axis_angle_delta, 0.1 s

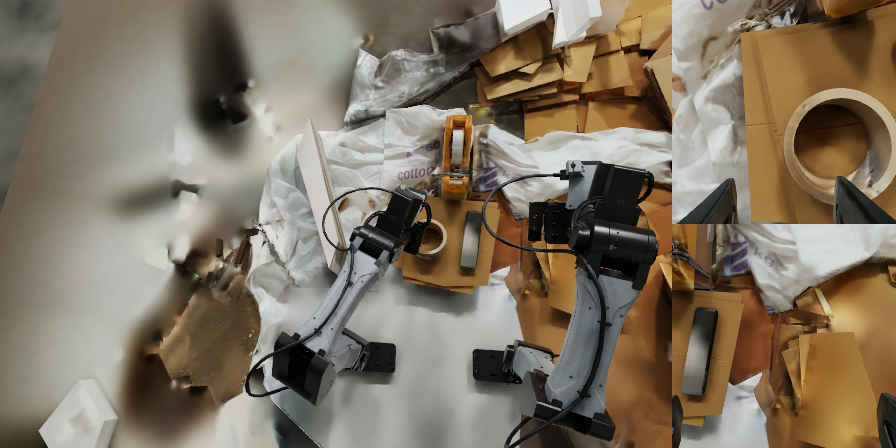R 267 -233 332, 47 1 -89, 0 -100 0, 98. L 289 61 181, 42 -11 -90, -31 -95 -2, 49. Camera 7 -14 1122, 29 24 -93, 7 -97 -23

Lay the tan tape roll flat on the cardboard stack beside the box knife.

right position: 0.0 0.0 0.0; rotation: 0.02 -0.99 0.13 0.1
left position: 0.5 0.3 4.0; rotation: -0.55 -0.82 -0.13 4.6; gripper: 5.0
